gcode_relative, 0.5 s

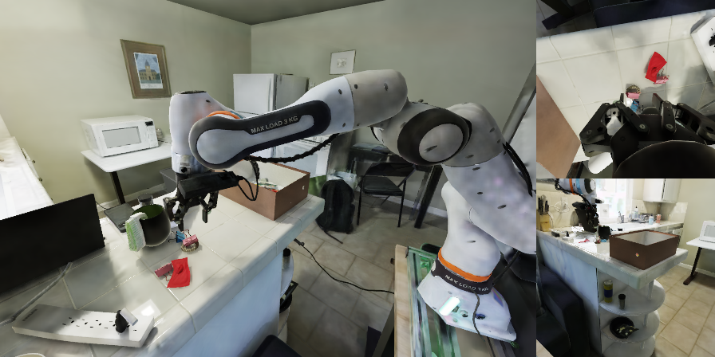R 681 362 105, 9 6 -99, 30 95 8, 64. Camera 262 676 471, 45 -79 -42, -86 -51 2

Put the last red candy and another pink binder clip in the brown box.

G91 G1 X-10.6 Y35.0 Z-8.4 A0.0 B0.1 C0.4 S63.8
